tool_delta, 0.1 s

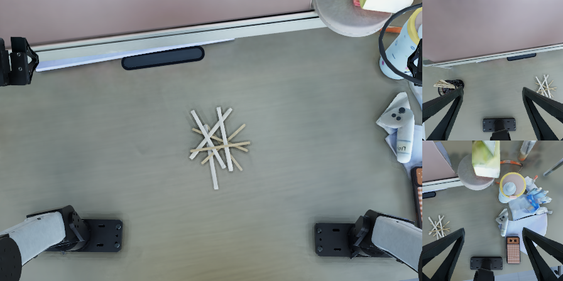R 357 549 268, 0 88 47, 100 1 -1, 98. L -346 544 278, 2 87 49, 100 0 -4, 98. Camera 856, -2 97 25, 100 2 0

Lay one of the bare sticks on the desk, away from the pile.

L495514505497497507496
